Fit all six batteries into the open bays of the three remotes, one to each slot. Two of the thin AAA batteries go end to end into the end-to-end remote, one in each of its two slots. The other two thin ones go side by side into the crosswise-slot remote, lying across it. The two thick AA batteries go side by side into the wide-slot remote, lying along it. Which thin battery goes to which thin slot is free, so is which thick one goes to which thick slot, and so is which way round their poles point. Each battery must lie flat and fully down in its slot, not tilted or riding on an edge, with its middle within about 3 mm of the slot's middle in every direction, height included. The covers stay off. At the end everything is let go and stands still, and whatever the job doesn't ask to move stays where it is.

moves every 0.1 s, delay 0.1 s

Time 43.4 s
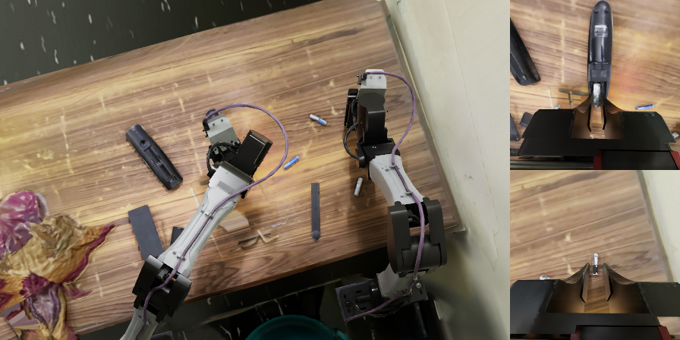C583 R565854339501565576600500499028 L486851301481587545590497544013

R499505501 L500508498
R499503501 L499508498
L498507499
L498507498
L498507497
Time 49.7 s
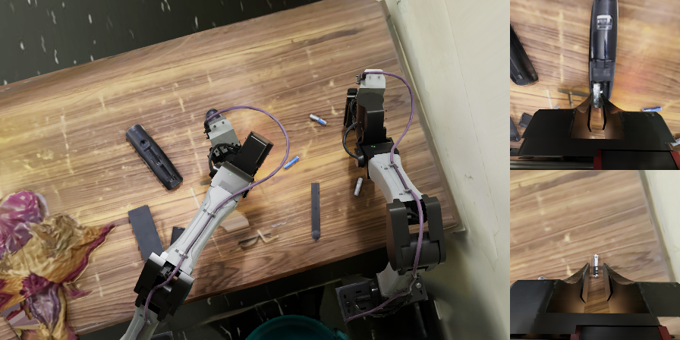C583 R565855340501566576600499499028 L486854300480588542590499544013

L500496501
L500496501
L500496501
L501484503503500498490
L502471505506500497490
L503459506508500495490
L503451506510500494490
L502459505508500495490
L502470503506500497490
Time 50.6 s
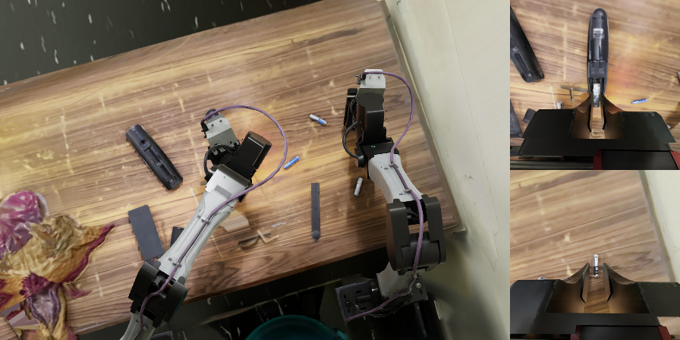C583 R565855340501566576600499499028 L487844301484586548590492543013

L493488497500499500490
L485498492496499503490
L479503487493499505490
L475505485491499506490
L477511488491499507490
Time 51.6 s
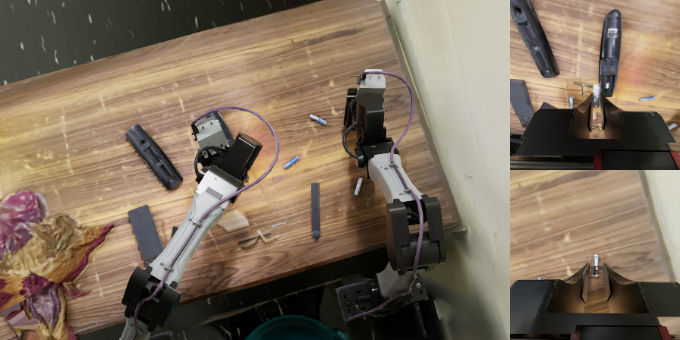C583 R565855340501566576600499499028 L481842297480588543590499544013

L504519501496502503490
L507519503497502502490
L508516508500501500490
L511513514502501499490
L510512513
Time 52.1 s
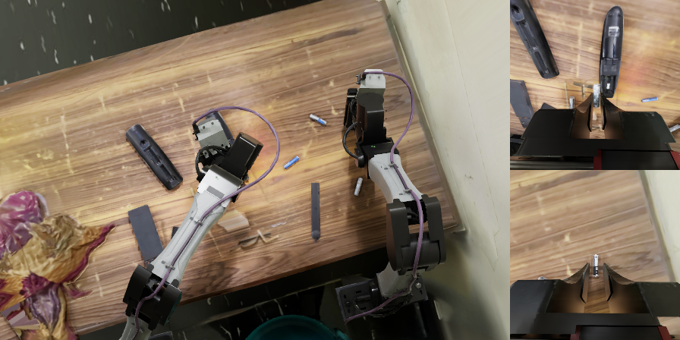C583 R565855340501566576600499499028 L481844297480588542590500544013

L510513512
L508513510
L508513509
L508513508
L507513508
L507514508
L507514508
L507514508
L507514508
L507514508
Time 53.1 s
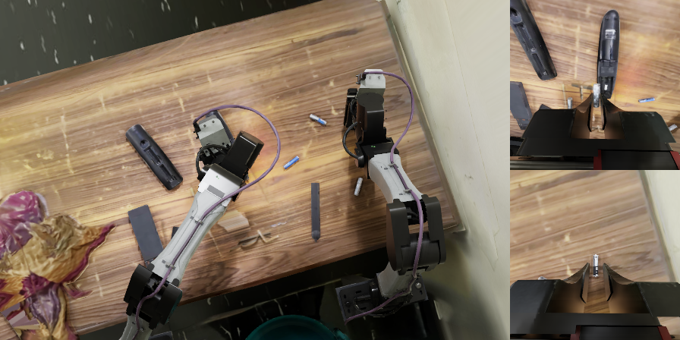C583 R565855340501566576600499499028 L482843298481588544590498544013

L506512506
L505507505
L506506505
L506506505
L506506505
L505506505
L506506505
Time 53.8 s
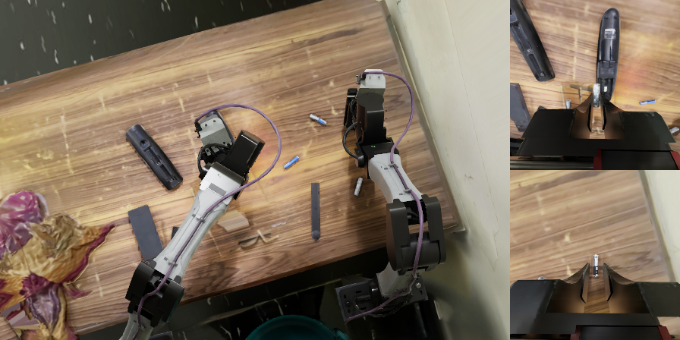C583 R565855340501566576600499499028 L482845299480588543590499544013

L505506504
L504505503
L504505503
L504505503
L504505503
L504505503
L504505503
L504507502
L505509501499501501490
L508511502
L511513502499502501490
L509516501
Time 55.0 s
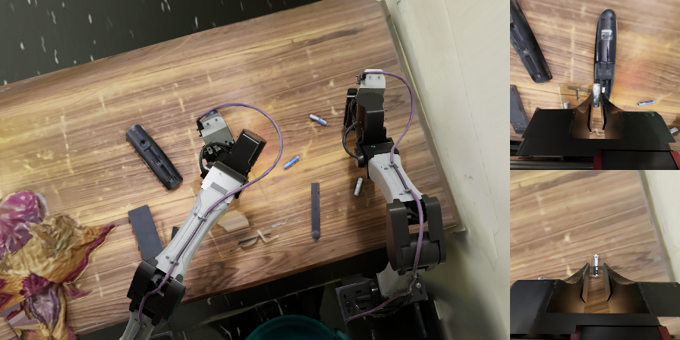C583 R565855340501566576600499499028 L483846300481588544590498543013

L506518500497501502490
L504515501
L503514501
L501510499
L501506499
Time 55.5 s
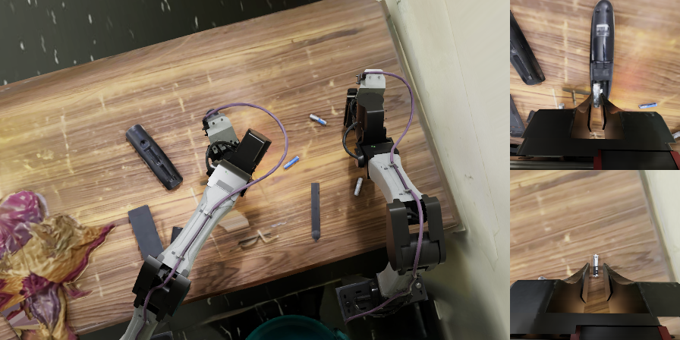C583 R565855340501566576600499499028 L485850300480588543591500542013

L501506499
L501505499
L501506499
L501506499
L501506499
L501506499
L501506499
L501505499
L501504498
L500502498
hold
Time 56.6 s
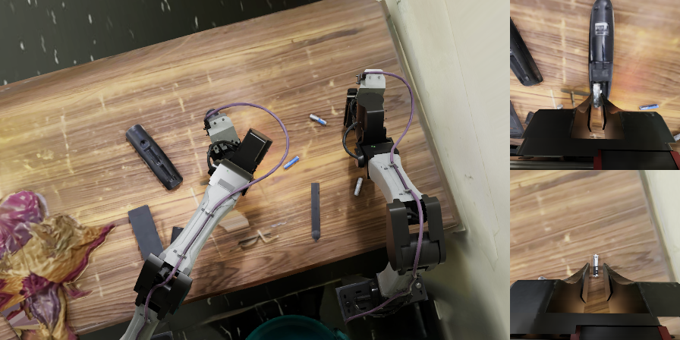C583 R565855340501566576600499499028 L486851301480588542591500542013

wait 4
L500501499
L501501499
L501503499
L500506499
L500506499
L499507499
L499507498
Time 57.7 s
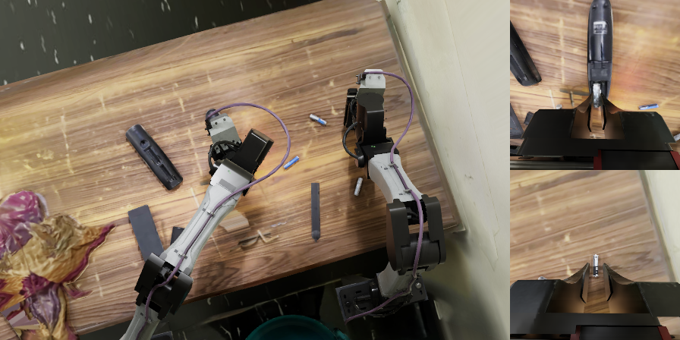C583 R565855340501566576600499499028 L486852301480588542591500542013

L499506499
L499505499
L499505499
L499505499
L499505499
L499505499
L499505499
L499505499
L499504499
L499505499
L499505499
L499504499
L499504499
L499504499
L499504499
L499504499
L499504499
L499503499
hold
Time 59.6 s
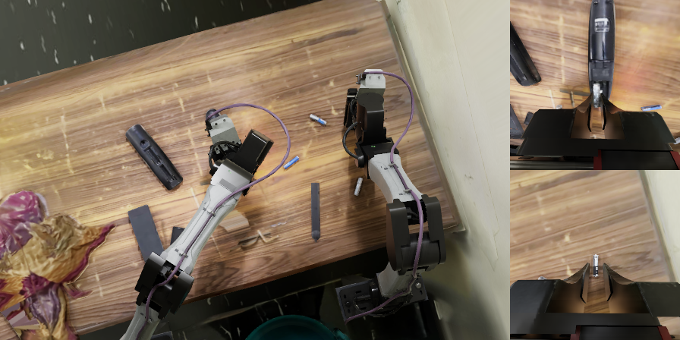C583 R565855340501566576600499499028 L486853300480589541591501542013

hold
L501499502
hold
L501499502
hold
hold
L501499501
hold
L501499502
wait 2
L501499501
L501498501
L501498501
L501498502
L500498502
L500498502
L501498502
L501498502
L500498502
L500498502
L500498502
L501498502
L501498502
L501498502
L500498502
L500498502
L500498502
L500498502
L500498501
L500498502
L500498501
L500498501
L500498501
L498499502
L495500503
L494500504500498500490
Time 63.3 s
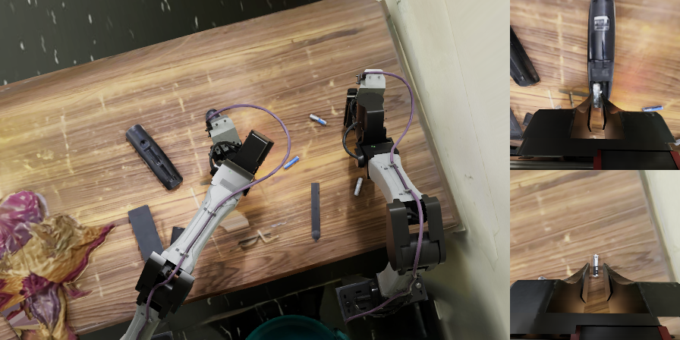C583 R565855340501566576600499499028 L486854300480589541591501541014

L492500504
L493500503
L494499502
L495498502
L496498501
L499498500500500500490
L501498499
L501498499
L499498500
L499498500
L499498500
L498498500
L498498500
L499498500
L499498500
L499498500
L498498500
L498498500
L499498500
L498498500
L499498500
L499498500
L498498500
L498498500
L498498500
L499498500
L499498500
L499498500
L498498500
L498498500
L499498500
L499498500
R500500500499500500473 L499499500500500500514
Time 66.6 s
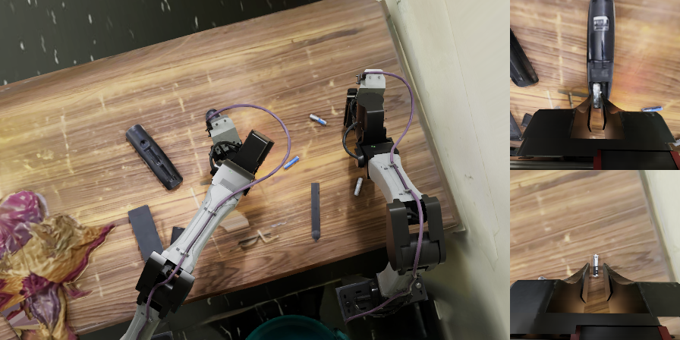C583 R565855340501565576600499499028 L486854300480589541591501542014

R500500500500500500473 L500500499500500500505
R500500500500500500488
R500500500500500500492
R500501500499500500492 L501486501503500498500
R500500500499500500492 L502471503505500497500
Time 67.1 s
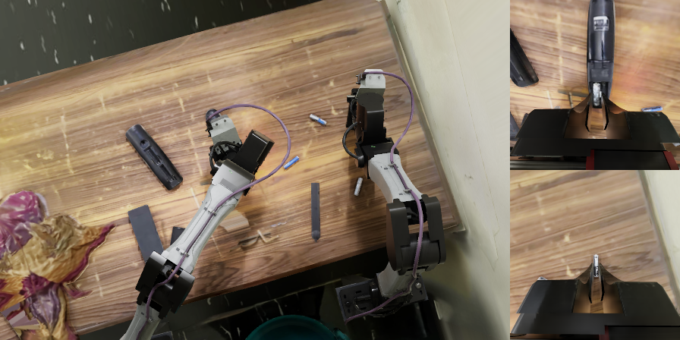C583 R565855340501565576600499499010 L486854300480589542591501542018

R500487502503500501492 L503455504509500495500
R499473505506500501492 L504438505512500493500
R499456506510500502492 L502433504512500492500
R499438508515500502492 L500436501511500493500
R499432507515500502492 L486449494507501496509
R498432506514500502492 L471461487502502498509
R488445497509498502492 L450467478498504500506
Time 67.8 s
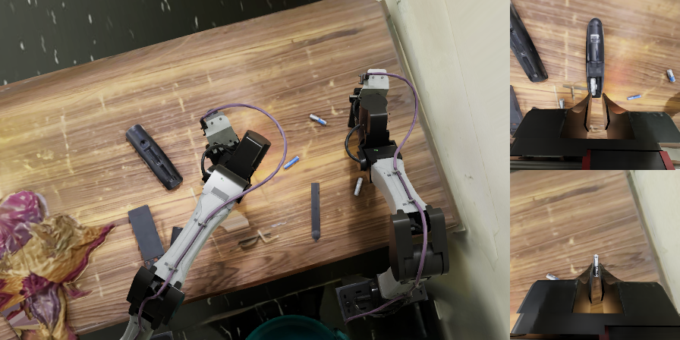C583 R565847340501561579600500499010 L486839300485586549591492542024

R478455490505495502492 L436465475497506501500
R457459484502491502492 L422463469497508501500
R444459480501489503492 L418461464498511500500
R428458476500486503492 L414465458499512499500
R419453475500485503492 L411470456500512498500
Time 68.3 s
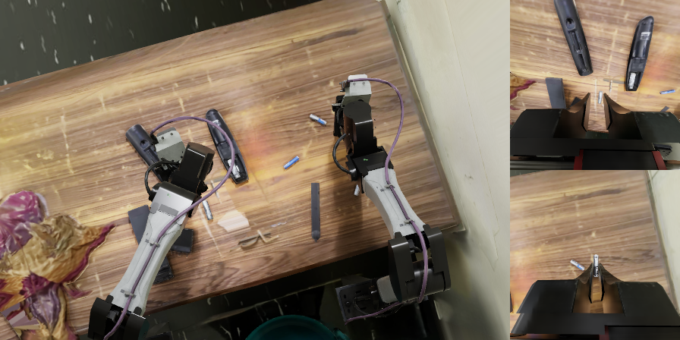C583 R550841332490564577599500512010 L456832286482590540591500541027

R411456473498485502492 L410478455501510498500
R406462470495485501492 L410484455502508499500
R404475467493485498492 L416491457503506499500
R404492465490486495492 L422495460503505500500
R408504463489488492492 L432498466503504500500
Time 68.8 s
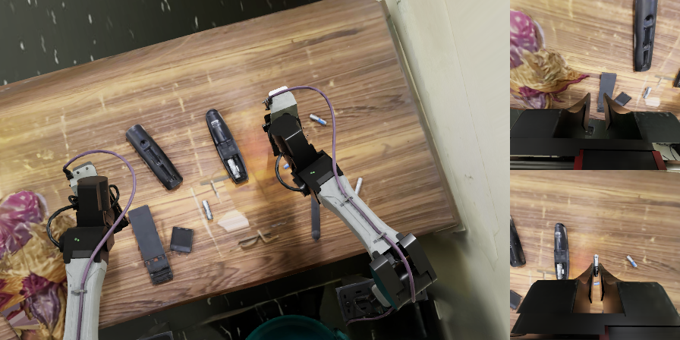C583 R508832318469569565591503541010 L416828266481592535590502544027

R411503464490490491492 L441499472504504500500
R418500468493492493492 L458498481505506500500
R425498472496494494492 L471496488505506500500
R439501476497497496492 L488493498506508501500
R448502480498499496492 L498492504506508501500
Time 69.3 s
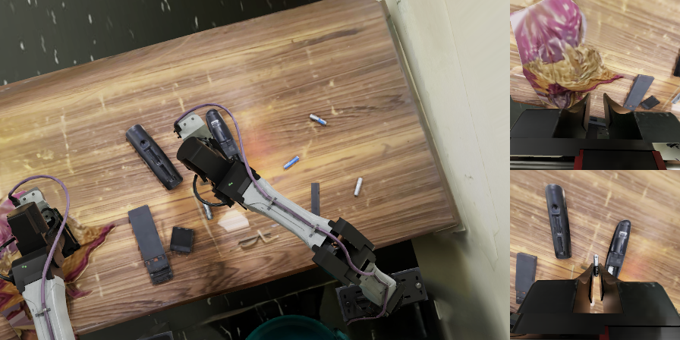C583 R467839302463579549580500560010 L393831254480593531587502550027

R466502487499501497492 L503493508506508500500
R478499493501502498492 L504494510505507500500
R492497499501503498492 L503494509505506500500
R495495503502503500492 L503494509505505500500
R495494505502503501492 L503494509505505500500
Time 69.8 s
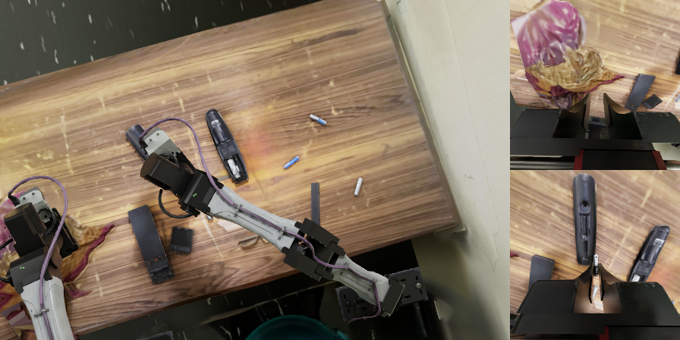C583 R454845296466583544577498563010 L393831255481593532588502547027

R494495504502502501492 L503494509505505500500
R491495505503502502492 L503494508505505500500
R488493505503502503492 L503494508504505500500
R484487508505502506492 L503494508504505500500
R480481511506502509492 L503494508504505500500
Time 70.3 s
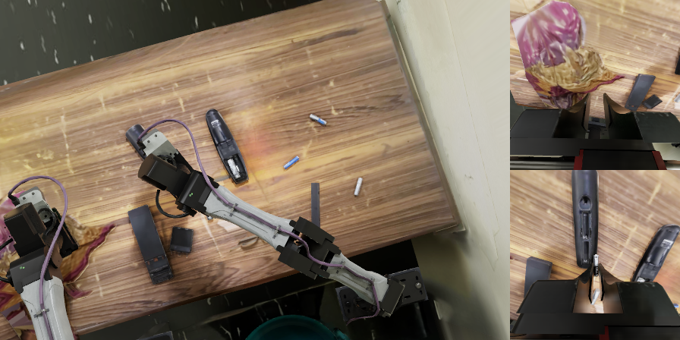C583 R453849295467584543577497564010 L393831255481593533588502547027

R483478512506502509492 L503495508504505500500
R483478512506503509492 L502494508504505500500
R485479511506503508492 L502495508504504500500
R486479510505503507492 L501494507504503500500
R487480510505502507492 L501494507504503500500
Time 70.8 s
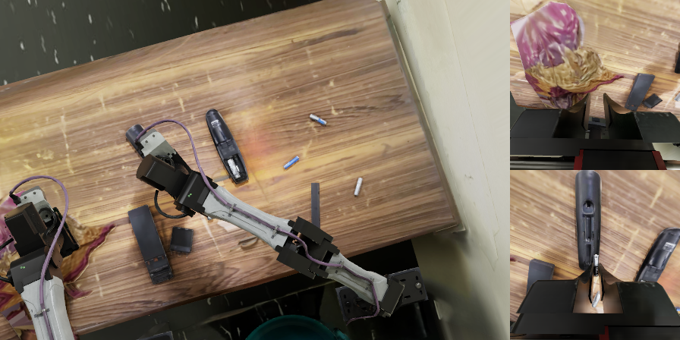C583 R451849296465583544577498564010 L393831255481593533589502545027

R488480510505502507492 L501495507504503500500
R490481509505502506492 L501495507504503500500
R490481509505502506492 L501495507504503500500
R490482509505502506492 L501495507504503500500
R490482509505502506492 L501495506504503500500
R490482509505502506492 L501495505503502500500
